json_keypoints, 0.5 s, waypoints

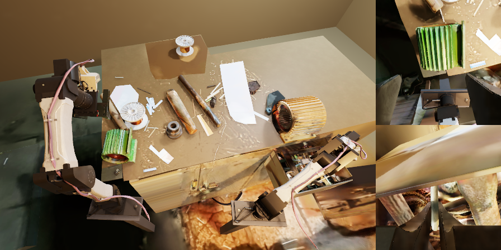R 329 -752 23, 12 -29 -95, -98 10 -15, 9. L 275 358 455, 45 0 -89, 1 -100 1, 87. Camera -149 -11 1064, 54 2 -84, 4 -100 0
{"right": {"points": [314.4, -717.2, 137.3, 343.0, -753.9, 25.7, 314.1, -750.9, 21.2]}, "left": {"points": [220.2, 358.6, 562.0, 275.0, 304.8, 455.4, 274.1, 411.8, 454.6]}}

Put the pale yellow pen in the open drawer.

{"right": {"points": [313.0, -718.3, 136.8, 348.6, -755.2, 26.3, 307.1, -751.1, 19.6]}, "left": {"points": [220.1, 358.7, 562.2, 275.2, 304.9, 455.7, 274.1, 411.9, 454.9]}}
